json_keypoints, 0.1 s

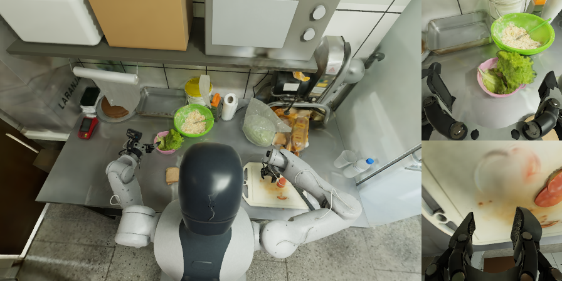R 357 -334 63, 0 0 -100, -26 -97 0, 54. L 457 344 255, 93 -27 -26, -28 -96 -2, 121. Camera -81 -15 1167, 51 3 -86, 7 -100 1
{"right": {"points": [356.6, -333.2, 182.9, 366.4, -297.7, 62.8, 347.3, -369.4, 63.0]}, "left": {"points": [345.5, 376.0, 285.9, 437.5, 276.7, 253.9, 476.6, 411.7, 256.1]}}

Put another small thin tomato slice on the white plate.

{"right": {"points": [343.6, -397.8, 172.2, 362.0, -365.4, 52.4, 325.8, -429.3, 52.0]}}
